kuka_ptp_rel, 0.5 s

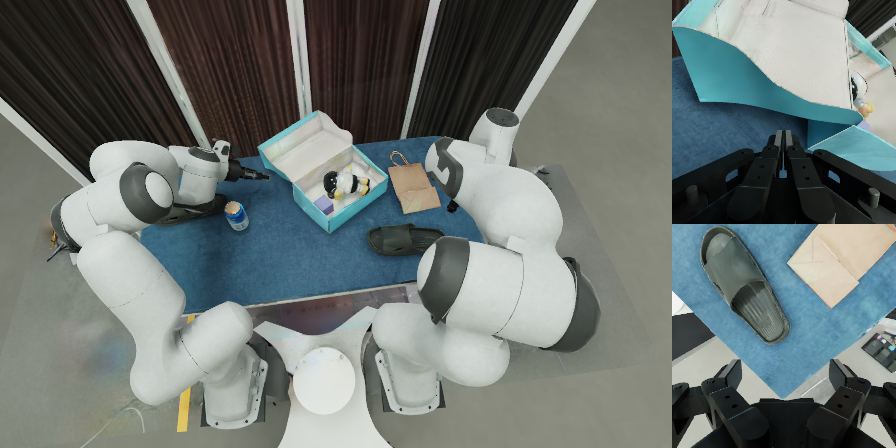R joints -13 -16 -10 -145 -4 130 -119, 393 -426 240, 0 0 -100, 80 -60 0, 85. L joints 34 37 -31 -115 -54 139 40, 620 169 91, 19 -75 -64, -58 -61 54, 2. Camera -137 -40 1133, 47 -3 -88, -7 -100 -1

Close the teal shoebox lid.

L: PTP_REL {A1 0.52, A2 2.27, A3 -0.30, A4 0.30, A5 -2.17, A6 1.18, A7 2.00}
L: GRIP(0.2)
